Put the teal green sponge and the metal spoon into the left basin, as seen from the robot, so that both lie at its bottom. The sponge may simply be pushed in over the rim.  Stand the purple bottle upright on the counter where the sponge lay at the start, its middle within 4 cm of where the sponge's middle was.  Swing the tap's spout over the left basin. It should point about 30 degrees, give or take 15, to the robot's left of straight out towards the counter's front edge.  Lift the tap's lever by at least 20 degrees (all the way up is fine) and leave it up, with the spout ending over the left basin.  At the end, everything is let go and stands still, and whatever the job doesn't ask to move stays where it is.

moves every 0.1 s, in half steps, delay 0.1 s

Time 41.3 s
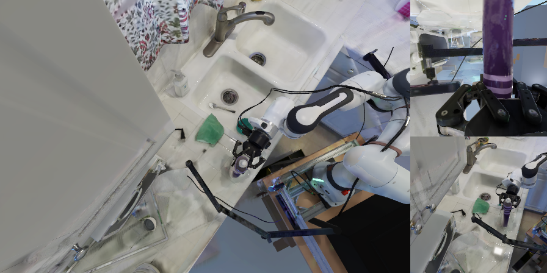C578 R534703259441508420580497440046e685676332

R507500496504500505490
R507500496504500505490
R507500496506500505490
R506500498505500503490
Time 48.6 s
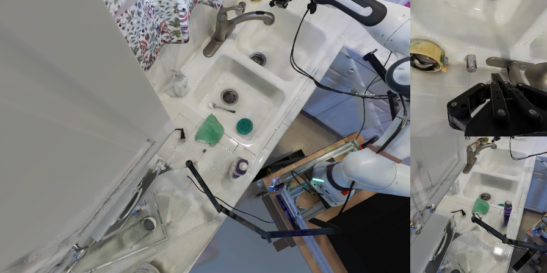C578 R580705455440578519466497406004e664645330

R488502508507506502500
R492488509507506502500
R493480510507506502490
R495480510507506502485
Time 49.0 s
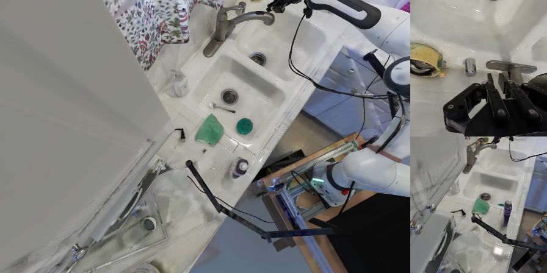C578 R579707454440578520466497406016e664646331

R494480508506506500488
R494480508506506500500
R495482506504506501500
R498486501
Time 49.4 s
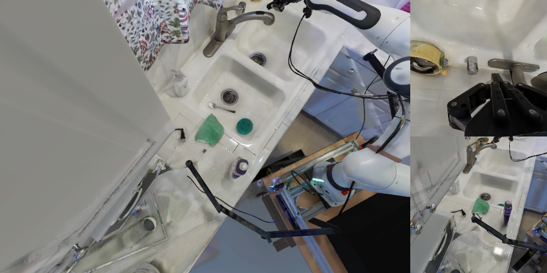C578 R579706456440577523464499407004e664646331

R501490498
R503494495
R505498496
R505502496
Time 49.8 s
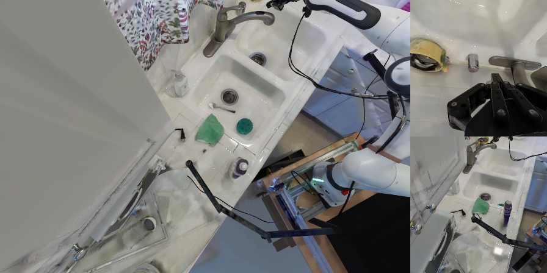C578 R578705456441577524463500407004e663645330

R504502499
hold
hold
hold
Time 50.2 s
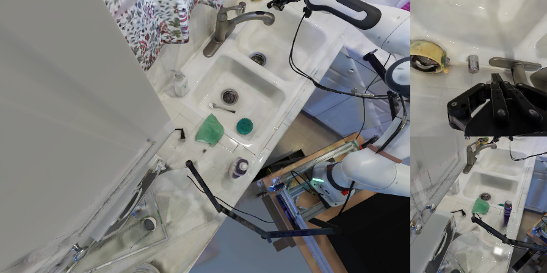C578 R579705456441577524463500407004e664644330

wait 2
R497498490
R497498482
R496498459499504502497
R495496439499506502497
R496496414498510501497
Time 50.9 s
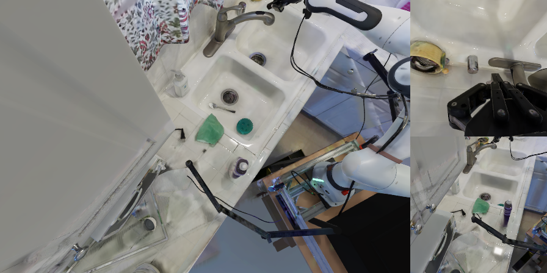C578 R578705453441576525461500408001e666641328

R497496397498510499500
R497496382499512498500
R498496373499514498500
R492496367497514497500
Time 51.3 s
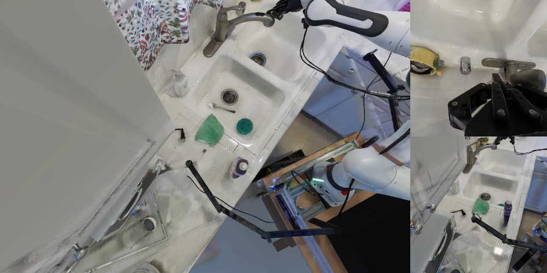C578 R578705441441575529455500411001e670631322

R485498363497514497500
R475498366499514496500
R468496370499516496500
R457494375499516496500
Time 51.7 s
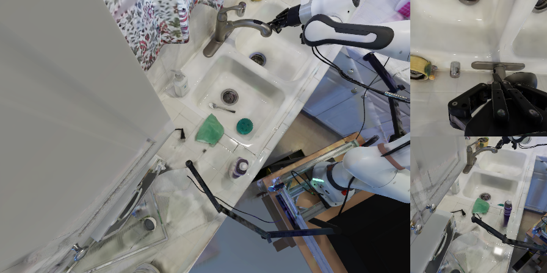C578 R575706424443576533448499414001e671620312

R451490381501516496500
R442486388501516496500
R436484394501516496500
R426482403501514496500
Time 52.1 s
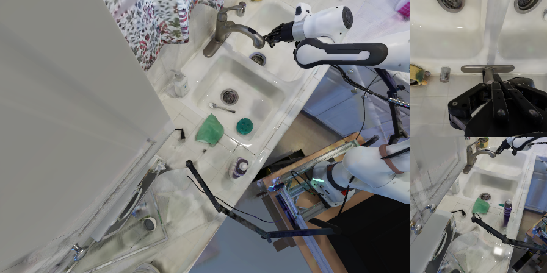C578 R568707408447577537441498419001e665611303

R416480412503514497500
R419476428503512497500
R422476441506512498500
R436474458504508499500
